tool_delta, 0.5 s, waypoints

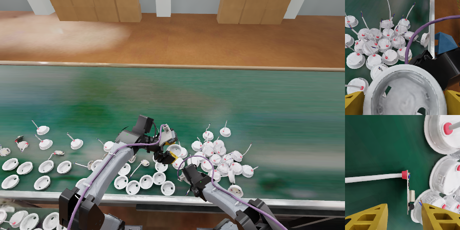R 152 853 313, 21 84 49, 40 -53 74, 30. L 10 620 358, 84 54 6, 15 -13 -98, 73. Camera 902, 0 74 68, 100 -1 0

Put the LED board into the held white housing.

R495501505496499498501 L500500500500500500487
